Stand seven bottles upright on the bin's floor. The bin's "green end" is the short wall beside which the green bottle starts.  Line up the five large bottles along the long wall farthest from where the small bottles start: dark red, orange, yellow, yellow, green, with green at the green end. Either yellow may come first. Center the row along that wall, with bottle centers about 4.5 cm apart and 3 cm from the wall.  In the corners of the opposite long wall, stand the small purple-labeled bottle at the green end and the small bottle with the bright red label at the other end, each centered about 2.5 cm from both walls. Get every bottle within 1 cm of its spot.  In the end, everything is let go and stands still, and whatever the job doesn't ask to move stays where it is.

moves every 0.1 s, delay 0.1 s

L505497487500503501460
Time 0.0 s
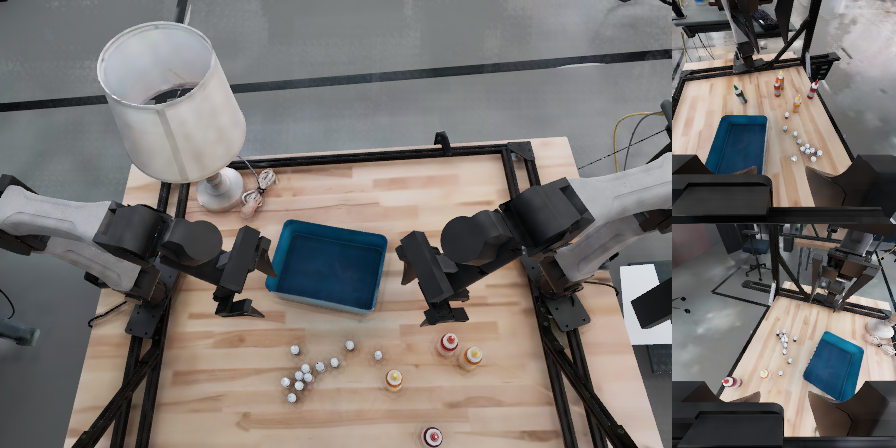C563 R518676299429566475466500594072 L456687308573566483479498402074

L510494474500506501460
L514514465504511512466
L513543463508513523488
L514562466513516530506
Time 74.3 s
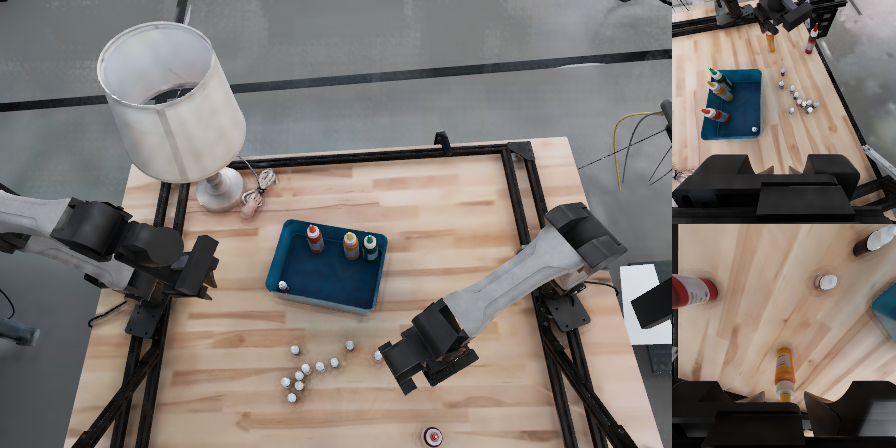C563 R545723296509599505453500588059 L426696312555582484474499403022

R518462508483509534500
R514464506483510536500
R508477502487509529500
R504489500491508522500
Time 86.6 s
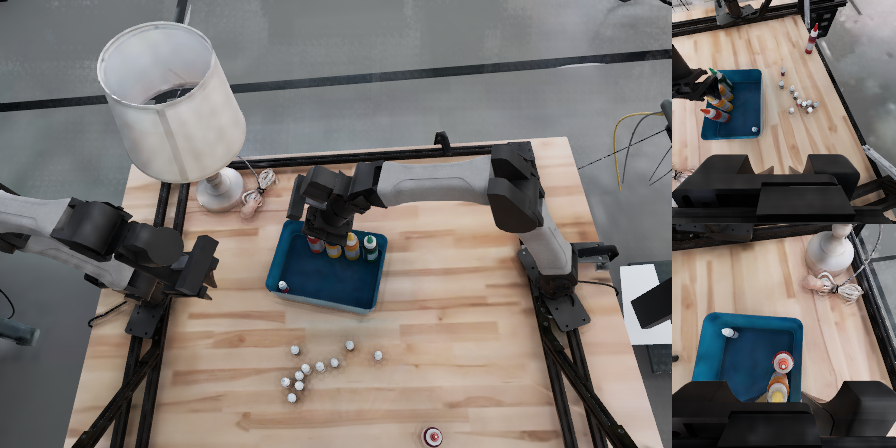C563 R479727356452587508515499599050 L426696312555582484474499403022

R497432488502498511500
R511430481501498508500
R531444462500496505500
R544460448500494503500
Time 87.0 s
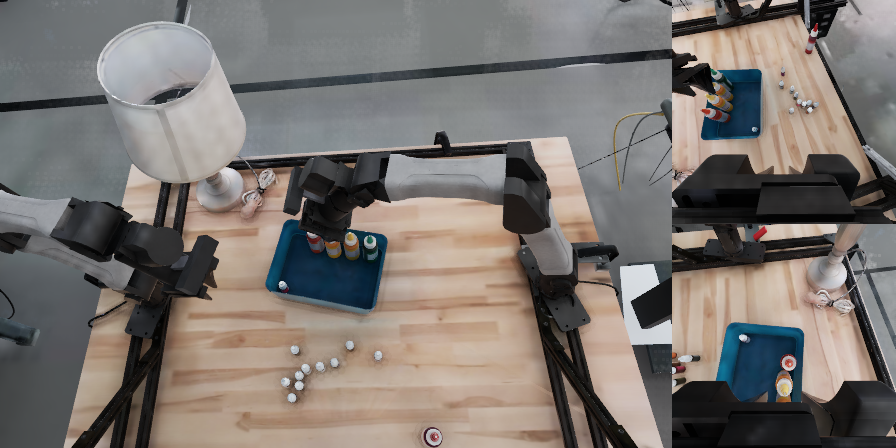C563 R479714352447585507512499599050 L426696312555582484474499403022

R555476433499491502500
R556488428499489502500
R553494429499488504500
R551495431499488506500
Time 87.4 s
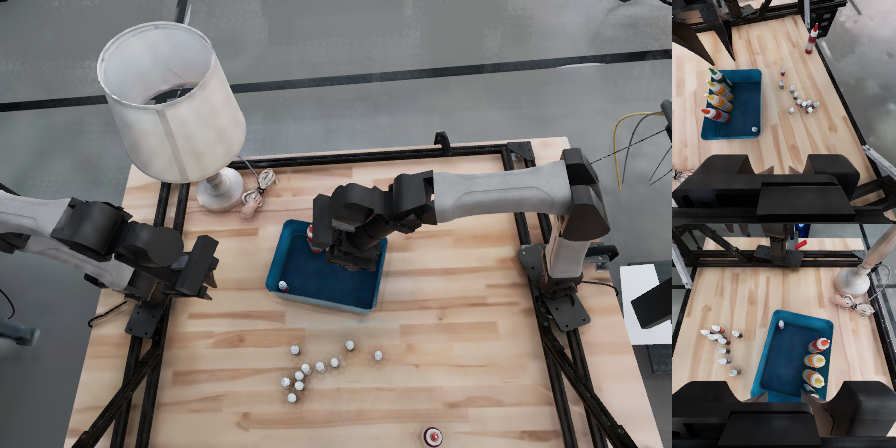C563 R493706329444583498496500600050 L426696312555582484474499403022

R550496432499487508500
R550497433498487508500
R550500434498487508500
R549501436497487507500
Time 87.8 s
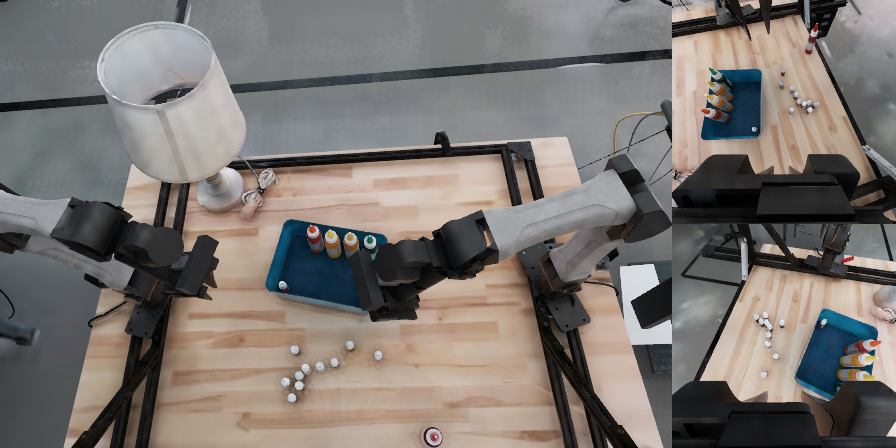C563 R507705303438577483474500597050 L426696312555582484474499403022

R549503437497488506500
R548503438497489506500
R546512438498491504500
R544520439500492502500
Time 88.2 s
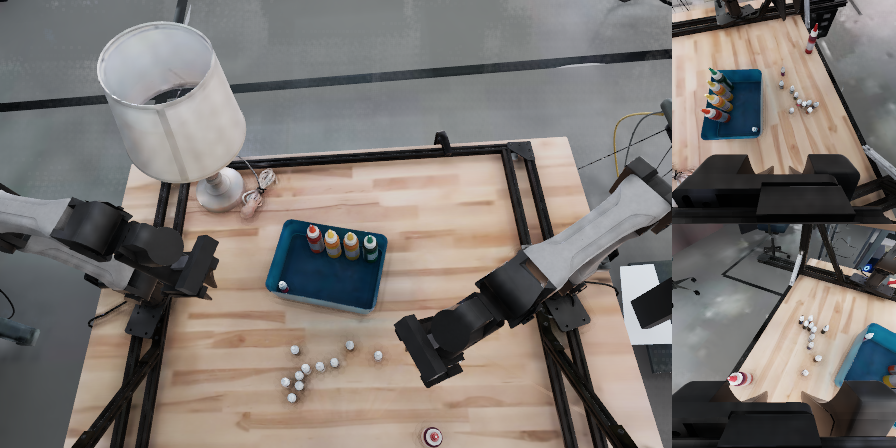C563 R522705276438571466453501588050 L426696312555582484474499403022

R536519448499497502500
R526518455499500502500
R513527479501505499500
R504534496503508498500
